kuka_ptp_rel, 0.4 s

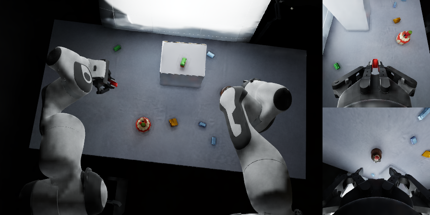R joints 14 35 -13 -101 42 150 70, 738 -203 136, 35 24 -91, -57 82 0, 85. L joints 11 44 2 -82 -31 119 72, 709 315 104, 4 -43 -90, -100 -5 -2, 16. Camera 366 62 1308, 21 3 -98, 11 -99 0

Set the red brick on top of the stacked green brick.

R: GRIP(84.6)
L: PTP_REL {A1 -4.66, A2 -5.85, A3 0.13, A4 -6.17, A5 -2.52, A6 7.01, A7 -13.79}
L: GRIP(0.0)
